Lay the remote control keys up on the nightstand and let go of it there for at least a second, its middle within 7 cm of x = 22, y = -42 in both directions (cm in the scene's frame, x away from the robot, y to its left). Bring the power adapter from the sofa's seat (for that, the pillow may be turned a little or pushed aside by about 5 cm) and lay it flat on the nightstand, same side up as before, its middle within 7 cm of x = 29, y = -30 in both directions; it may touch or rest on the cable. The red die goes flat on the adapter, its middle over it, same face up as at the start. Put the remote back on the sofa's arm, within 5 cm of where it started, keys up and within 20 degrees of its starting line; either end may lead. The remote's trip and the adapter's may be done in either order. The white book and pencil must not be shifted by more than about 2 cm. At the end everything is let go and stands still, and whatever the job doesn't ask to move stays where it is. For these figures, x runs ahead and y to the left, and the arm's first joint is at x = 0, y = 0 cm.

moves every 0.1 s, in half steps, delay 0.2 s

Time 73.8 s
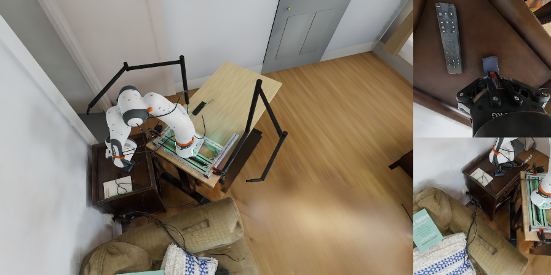C556 R357861429500600500583500444013e410698427

R502500500500500500516
R500494500500500500507
R500492498
R500490498
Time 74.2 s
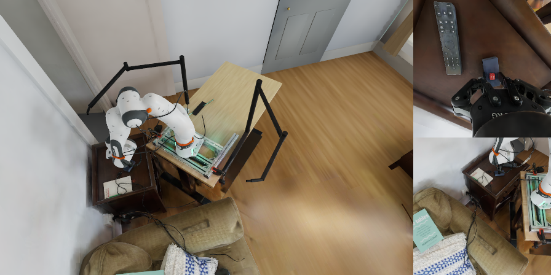C556 R357862429501600500583500444039e409699427

R502492500
R502492500
R502492500
R502492500
R504494498
R506482498
R508472500
R508444504500500498506
